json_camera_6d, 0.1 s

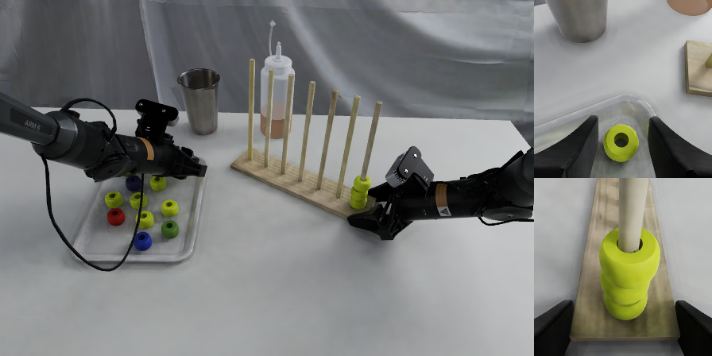R 174 51 698, -70 13 70, 54 -54 65, 71. L -157 -35 743, 32 1 95, 91 29 -31, 37. Camera 513, 2 -74 -67
{"right": {"position": [0.174, 0.051, 0.698], "rotation": [-0.462, -0.831, -0.309, 0.541, -0.540, 0.645], "gripper": 0.071}, "left": {"position": [-0.157, -0.035, 0.743], "rotation": [0.275, -0.957, -0.087, 0.906, 0.288, -0.309], "gripper": 0.037}}

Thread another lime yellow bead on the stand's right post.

{"right": {"position": [0.174, 0.051, 0.698], "rotation": [-0.462, -0.831, -0.309, 0.541, -0.540, 0.645], "gripper": 0.063}, "left": {"position": [-0.157, -0.033, 0.748], "rotation": [0.273, -0.957, -0.096, 0.907, 0.289, -0.306], "gripper": 0.039}}
